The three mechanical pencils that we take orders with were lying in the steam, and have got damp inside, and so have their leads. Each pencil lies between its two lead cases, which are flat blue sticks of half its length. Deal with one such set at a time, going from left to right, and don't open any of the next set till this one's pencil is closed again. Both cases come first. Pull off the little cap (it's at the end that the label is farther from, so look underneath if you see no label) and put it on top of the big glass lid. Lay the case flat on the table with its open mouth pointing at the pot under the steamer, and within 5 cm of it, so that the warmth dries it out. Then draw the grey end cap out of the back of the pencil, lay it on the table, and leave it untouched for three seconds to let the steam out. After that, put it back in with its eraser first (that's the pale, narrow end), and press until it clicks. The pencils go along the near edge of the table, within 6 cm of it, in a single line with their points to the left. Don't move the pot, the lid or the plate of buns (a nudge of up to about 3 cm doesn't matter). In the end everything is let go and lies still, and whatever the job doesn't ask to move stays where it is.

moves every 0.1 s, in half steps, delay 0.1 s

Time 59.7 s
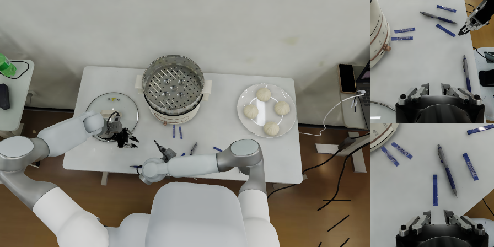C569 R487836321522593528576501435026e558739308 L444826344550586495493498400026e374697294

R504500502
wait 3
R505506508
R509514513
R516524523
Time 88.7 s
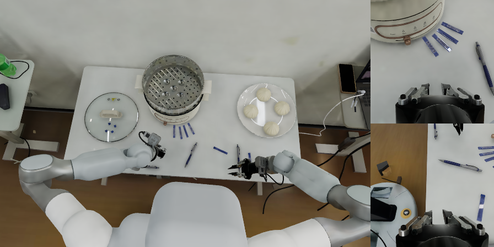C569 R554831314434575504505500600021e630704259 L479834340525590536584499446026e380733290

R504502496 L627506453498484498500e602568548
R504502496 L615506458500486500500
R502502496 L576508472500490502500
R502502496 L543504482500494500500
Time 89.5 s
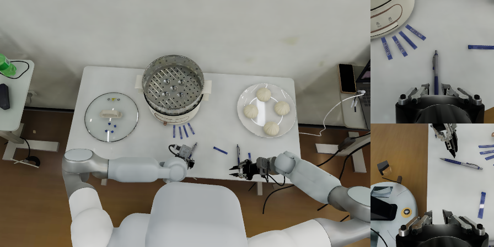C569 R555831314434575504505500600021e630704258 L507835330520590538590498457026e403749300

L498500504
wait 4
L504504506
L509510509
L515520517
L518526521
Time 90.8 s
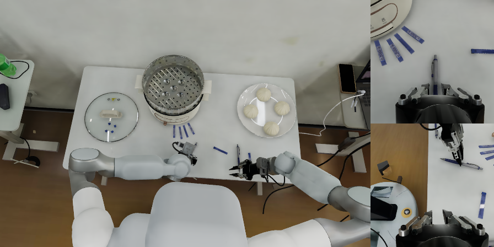C569 R555831314434575504505500600021e630704258 L510841335520590539591498458026e408751301

L500508496498500500473
L502506496498500500473
L502504496500500500483
L502502496500500500492
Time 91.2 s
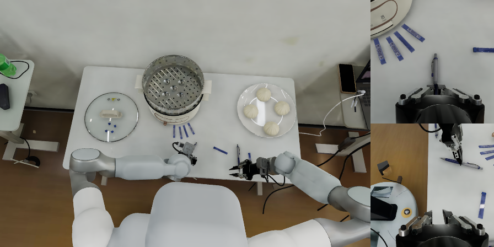C569 R555831314434575504505500600021e630704258 L510843335519590539591498458008e408751301

L502490496500500500492
L502478496498500500492
L500458496498506500492
L494446498500512502492
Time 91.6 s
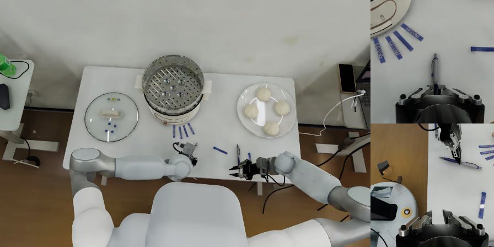C569 R555831314434575504505500600021e630704258 L510840333519591537590498457008e408750301

L481462486498536504492
L472480472495558506492
R486502501 L453500468495568506492
R470506502 L455504466494574504492
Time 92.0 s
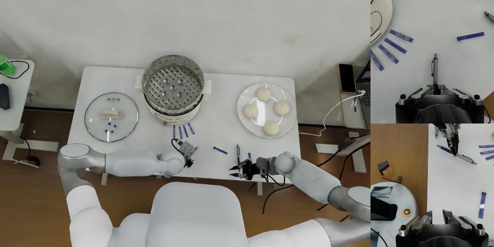C569 R555831314434575504505500600021e630704258 L506835329527592527573499432008e400740304

R438510503 L449510460496574502492e458400522
R416514505 L451510464500574498492e472394526
R402516504 L445512466504574496492
R400516502 L445514466503570494492
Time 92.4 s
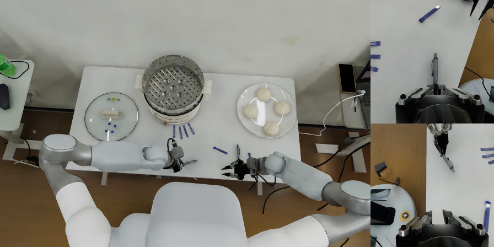C569 R544834315434575505507500600021e627706264 L498836320539592507525497403008e393724307

R400516502e474540546 L458520477502548496492
R400516500e471544542 L471524490502528498492e509472513
R404516502 L488526497502512498492e513488513
R408516500 L492526501
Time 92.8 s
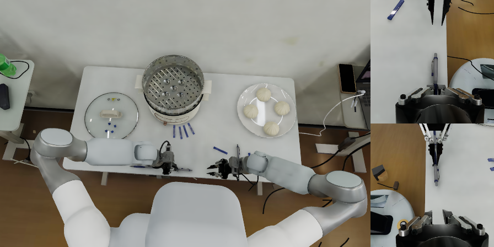C569 R527838316434575504506500600021e622712273 L492840316543590496495498400008e391715308

R434508499 L496518502
R458504499 L498512498
R482502501 L500506498
R490500503 L498506498
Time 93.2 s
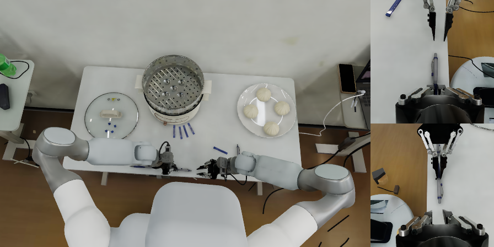C569 R516839316434575503505500600021e618716279 L491843317543590496494498400008e393715309

R498500504 L498506498
R498498504 L498506498
L496506496
L496506496
L496506496
L496506496
L496506496
L496506496
L496506496
L496506496
L496506496
R492504503 L496504498
R486508505 L498504498
R474512506 L498504500
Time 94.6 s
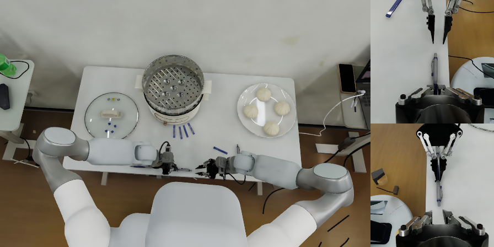C569 R514839317434575504505500600021e617717280 L492843317543590496494498400008e393715309

R468518507 L498502500
R470518502
R480520500 Le509490509
R490514497 Le511488509
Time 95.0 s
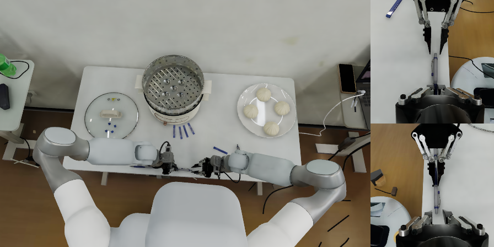C569 R509843318434575504505500600021e614720283 L492843317544590496494498400008e393715310

R496508498 L496502498
R498504498 L496502498
R500502496 L498502500
R500500496498498500478
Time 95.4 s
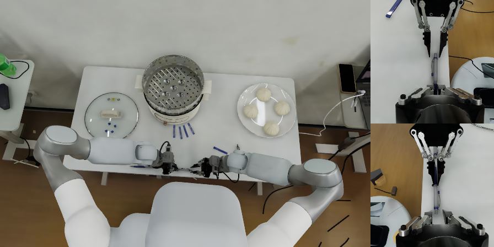C569 R509844319434575504505500600021e613721284 L492843317543590496494498400008e394714311

R500502496498498500478
R498502498500500500486
R500500500500500500495
R500500500500500500495
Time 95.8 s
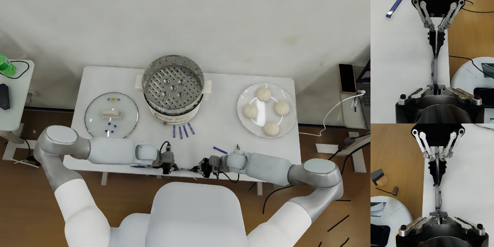C569 R509844318434575503505500600005e613721284 L492843317543590496494498400008e394714311

R500500500500500500495
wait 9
R502500500
R504500500
R510500499
R518500499
R524502498
R526502498
